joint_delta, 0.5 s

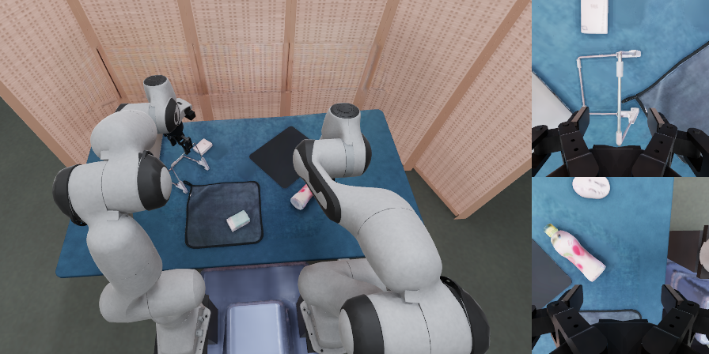R joints 1 -40 -1 -154 -1 113 45, 327 -249 302, -2 0 -100, -100 -1 2, 85. L joints 5 13 -4 -116 1 128 -5, 585 263 203, -1 0 -100, -63 -78 1, 65. Camera -183 -26 1176, 53 -3 -85, -6 -100 0

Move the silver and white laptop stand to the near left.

L499537501481504564496496
